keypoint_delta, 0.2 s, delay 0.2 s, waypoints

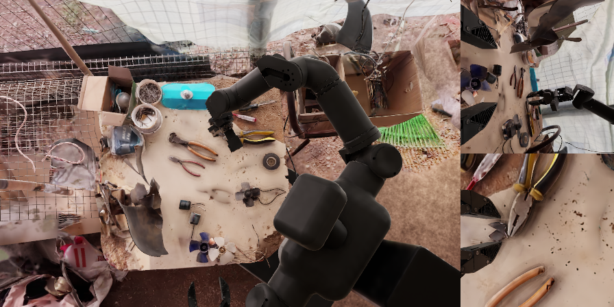R -44 1409 327, 1 100 1, -88 1 -47, 39. L -82 1221 -205, -18 22 96, 97 22 13, 86. Camera 1418, 0 99 17, 100 0 0

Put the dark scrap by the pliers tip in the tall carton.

R501498500477500488525500513 L501500500502502501494498499
